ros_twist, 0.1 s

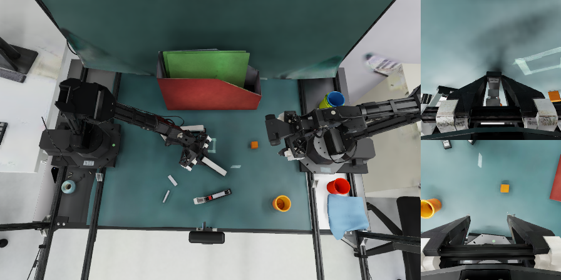R -29 -240 203, -3 25 -97, 99 14 1, 61. L -56 15 19, -28 -44 -86, 85 -52 -1, 22. Camera -268 -2 975, 30 -1 -95, 2 -100 1

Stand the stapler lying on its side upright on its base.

right_twist: {linear: {x: 0.000, y: 0.000, z: 0.000}, angular: {x: 0.00, y: 0.00, z: 0.00}}
right_gripper: {position: 0.062}
left_twist: {linear: {x: -0.001, y: 0.004, z: -0.012}, angular: {x: 0.00, y: 0.00, z: 0.00}}
left_gripper: {position: 0.000}
